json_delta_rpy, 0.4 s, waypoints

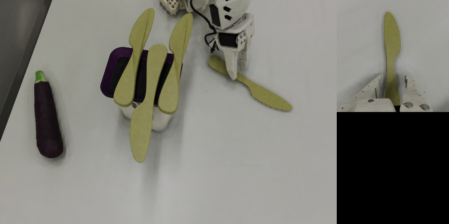R 174 90 30, 43 23 -87, 74 -64 19, 29. Camera 479 -40 495, -43 0 -90, 2 100 -1

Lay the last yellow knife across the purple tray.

{"arm": {"position": {"x": 6.0, "y": 0.5, "z": -16.6}, "rotation": {"roll": 0.4, "pitch": -0.8, "yaw": 0.0}, "grip": 0.11}}
